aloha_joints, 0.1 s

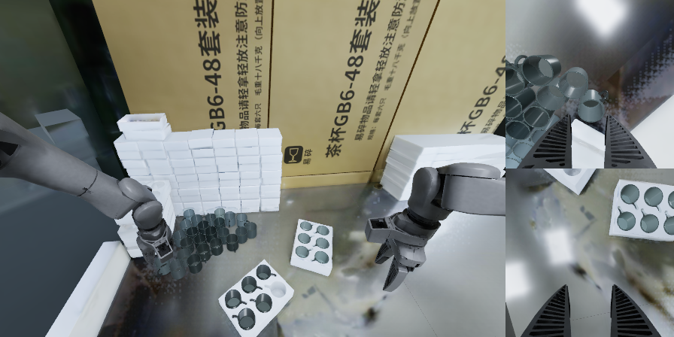R joints 41 -86 -114 -128 11 -53 58, 389 -359 182, 1 0 -100, 98 -21 1, 74. L joints -55 44 157 -98 4 11 -34, 509 378 83, 20 19 -96, -68 73 0, 62. Base. Camera 51 24 778, 84 1 -55, 1 -100 0
[-0.968, 0.766, 2.749, -1.714, 0.077, 0.197, -0.591, 0.52, 0.714, -1.494, -1.992, -2.242, 0.189, -0.928, 1.020, 0.62, 0.000, 0.000, 0.000]

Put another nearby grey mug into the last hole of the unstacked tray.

[-0.965, 0.771, 2.749, -1.711, 0.078, 0.198, -0.583, 0.52, 0.714, -1.494, -1.992, -2.242, 0.189, -0.928, 1.020, 0.62, 0.000, 0.000, -0.001]
